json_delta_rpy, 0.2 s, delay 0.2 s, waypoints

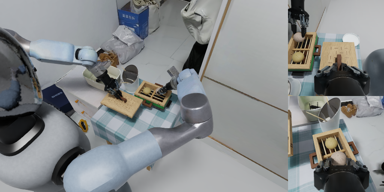R 655 -89 132, 15 55 -82, 96 -26 1, 45. L 447 58 186, 4 -57 -82, -100 -6 0, 14. Camera -26 -387 1001, 53 33 -78, 52 -86 0

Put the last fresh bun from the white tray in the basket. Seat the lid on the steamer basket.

{"right": {"position": {"x": -1.4, "y": 0.0, "z": -16.0}, "rotation": {"roll": 0.1, "pitch": 0.1, "yaw": 0.0}, "grip": 0.37}, "left": {"position": {"x": 2.1, "y": -1.4, "z": 2.5}, "rotation": {"roll": -0.2, "pitch": -0.4, "yaw": 0.1}, "grip": 0.07}}
